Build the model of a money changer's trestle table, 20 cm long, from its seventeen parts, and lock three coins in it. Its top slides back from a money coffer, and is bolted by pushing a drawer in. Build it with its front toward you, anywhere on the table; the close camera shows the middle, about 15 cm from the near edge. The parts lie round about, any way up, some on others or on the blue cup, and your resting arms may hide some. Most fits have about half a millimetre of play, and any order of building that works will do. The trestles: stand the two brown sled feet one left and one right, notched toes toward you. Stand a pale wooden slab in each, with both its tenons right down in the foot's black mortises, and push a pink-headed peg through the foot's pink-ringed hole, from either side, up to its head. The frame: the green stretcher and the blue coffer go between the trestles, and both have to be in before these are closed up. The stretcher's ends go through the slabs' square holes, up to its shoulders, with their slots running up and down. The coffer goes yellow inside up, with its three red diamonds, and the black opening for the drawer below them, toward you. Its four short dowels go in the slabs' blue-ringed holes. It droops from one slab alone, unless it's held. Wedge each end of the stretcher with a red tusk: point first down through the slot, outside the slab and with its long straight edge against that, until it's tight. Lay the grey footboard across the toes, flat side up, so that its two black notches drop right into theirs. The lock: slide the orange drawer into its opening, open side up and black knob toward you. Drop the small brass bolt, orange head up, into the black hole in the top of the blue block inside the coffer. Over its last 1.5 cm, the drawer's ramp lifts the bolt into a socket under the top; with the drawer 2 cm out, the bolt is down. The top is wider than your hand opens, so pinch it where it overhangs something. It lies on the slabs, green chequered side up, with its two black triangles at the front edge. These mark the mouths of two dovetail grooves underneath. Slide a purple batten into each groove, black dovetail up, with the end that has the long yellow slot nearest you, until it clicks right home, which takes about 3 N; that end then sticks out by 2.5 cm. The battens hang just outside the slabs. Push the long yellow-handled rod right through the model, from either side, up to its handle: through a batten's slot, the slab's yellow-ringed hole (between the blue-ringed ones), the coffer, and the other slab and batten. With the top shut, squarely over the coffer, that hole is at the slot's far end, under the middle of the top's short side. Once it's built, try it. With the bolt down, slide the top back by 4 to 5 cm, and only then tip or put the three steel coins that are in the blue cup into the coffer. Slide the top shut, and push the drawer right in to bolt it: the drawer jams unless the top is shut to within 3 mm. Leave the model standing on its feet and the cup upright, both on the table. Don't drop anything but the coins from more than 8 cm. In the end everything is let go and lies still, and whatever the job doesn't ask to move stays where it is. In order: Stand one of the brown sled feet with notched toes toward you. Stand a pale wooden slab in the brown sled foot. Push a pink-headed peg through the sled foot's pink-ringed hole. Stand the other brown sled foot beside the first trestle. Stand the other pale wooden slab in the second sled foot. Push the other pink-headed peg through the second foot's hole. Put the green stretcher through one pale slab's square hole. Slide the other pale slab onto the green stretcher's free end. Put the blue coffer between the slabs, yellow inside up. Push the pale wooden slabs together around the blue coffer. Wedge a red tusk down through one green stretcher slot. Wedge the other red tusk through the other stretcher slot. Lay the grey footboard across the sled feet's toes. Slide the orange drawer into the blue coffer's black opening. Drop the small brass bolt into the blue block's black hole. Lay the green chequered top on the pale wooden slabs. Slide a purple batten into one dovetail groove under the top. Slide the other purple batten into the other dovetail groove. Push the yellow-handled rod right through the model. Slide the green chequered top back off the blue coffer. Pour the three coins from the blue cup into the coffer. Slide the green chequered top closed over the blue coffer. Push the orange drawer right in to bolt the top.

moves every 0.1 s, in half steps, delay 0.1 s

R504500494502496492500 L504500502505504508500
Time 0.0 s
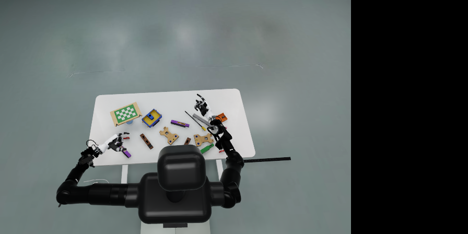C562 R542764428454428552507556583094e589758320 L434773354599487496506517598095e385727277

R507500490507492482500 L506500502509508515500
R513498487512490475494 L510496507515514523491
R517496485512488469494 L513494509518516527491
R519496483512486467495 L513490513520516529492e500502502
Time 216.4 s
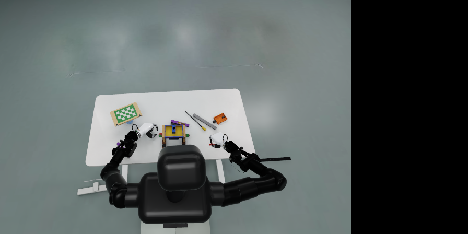C562 R566809364442581492480496598006e623732291 L473822390579561490523487596027e417764306

R458476527496506536498
R456476527496506538498
R456478525494506538498
R456478523494506538498
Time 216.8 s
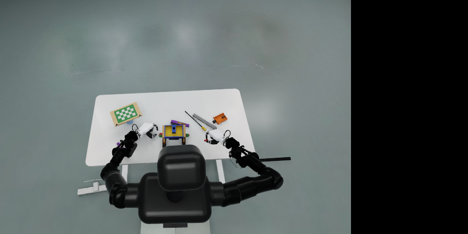C562 R557804370421561491486496599006e621737293 L473822390579561490523487596027e417764306

R456476523494506536498
R456478523494506536498
R456478523494506538498
R456478523494506538498
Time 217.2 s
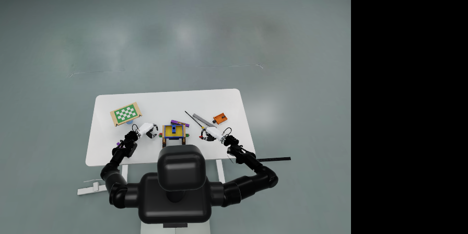C562 R548799374408538493492498600006e618743296 L473822390579561490523487596027e417764306

R458480523496506534498
R473488514497504522498
R477490511497502518498
R479486513497502520498
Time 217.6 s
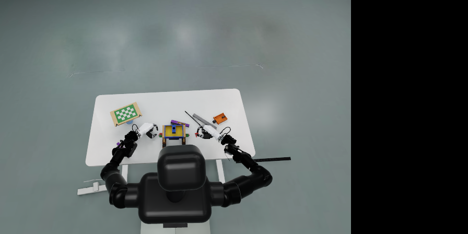C562 R542796378402520495495500600006e615749298 L473822390579561490523487596027e417764306

R477488513499502518498
R483490509499502514498
R488492505499502510498
R492494505500502508498
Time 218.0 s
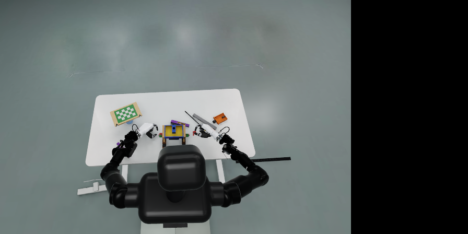C562 R538795379400509496496501600006e613752299 L473822390579561490523487596027e417764306

R490494507499502510498
R488492507497502510498
R488492507497502510498
R492494505500502508498
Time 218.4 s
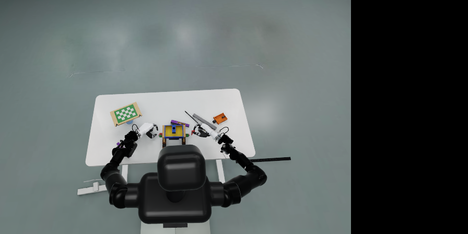C562 R536793381400502498498503600006e612754299 L473822390579561490523487596027e417764306

R496496504
hold
R500496502
R500496502
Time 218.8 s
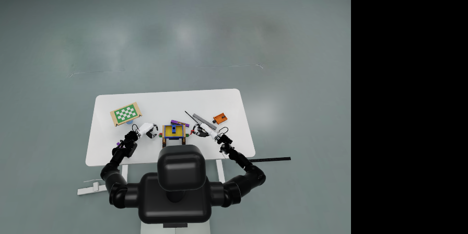C562 R535793381400500498498503600006e611755300 L473822390579561490523487596027e417764306

R500496502
R500496502
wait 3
R494500500
R488502499
R478506499500498500498
R474510498502496500498
R482508499
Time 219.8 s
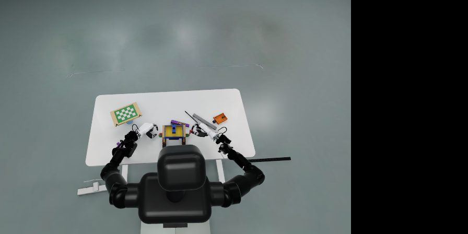C562 R532794381400500497497501600006e610756300 L473822390579561490523487596027e417764306

R486506499
R488506499
R486508499
R488506499
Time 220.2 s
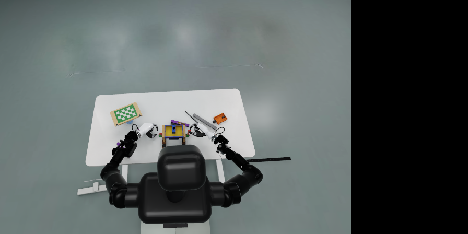C562 R529795381400500497497501600006e608758301 L473822390579561490523487596027e417764306

R488506499500498498498
R486506499
R490506499
R496504500
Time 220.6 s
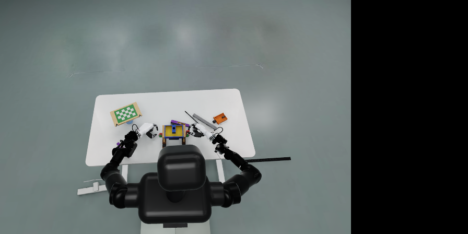C562 R527795381400500496496501600006e607758302 L473822390579561490523487596027e417764306

hold
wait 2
R498504500
R498504498
hold
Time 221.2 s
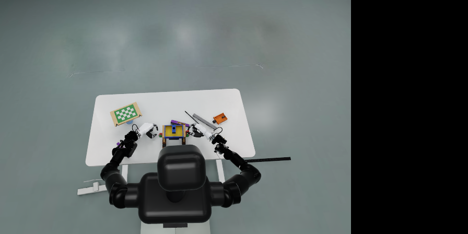C562 R527796381400501496496501600006e607759302 L473822390579561490523487596027e417764306

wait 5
R500502500
hold
R500504500
R500504502
R500504500
R500504500
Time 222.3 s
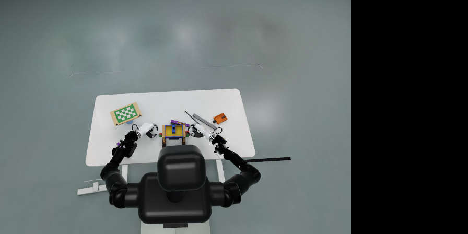C562 R527797381400501496496501600006e606759302 L473822390579561490523487596027e417764306

R500504500
R500506500
R500508500
R500508500
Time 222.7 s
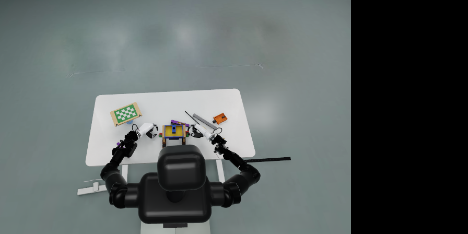C562 R527798381400501496496501600006e606759302 L473822390579561490523487596027e417764306

R500506500
hold
hold
hold
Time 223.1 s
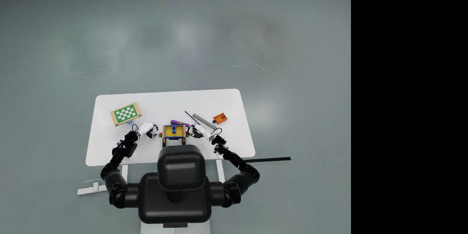C562 R527799381400501496496501600006e606760302 L473822390579561490523487596027e417764306

hold
R500504500
R500508500
R498512502
R498514502
R498516500
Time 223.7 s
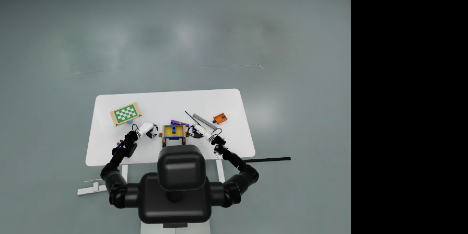C562 R526801381400501496496501600006e605761303 L473822390579561490523487596027e417764306

R498516500
R498516500
R498514502
R500510502
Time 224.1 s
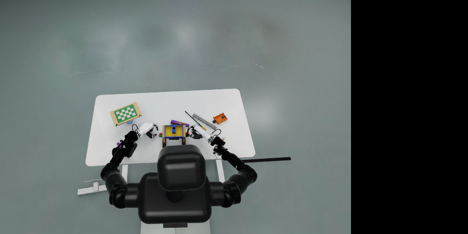C562 R526804381400501496496501600006e603762303 L473822390579561490523487596027e417764306

R500508500
R500510500
R502512500
R502516500
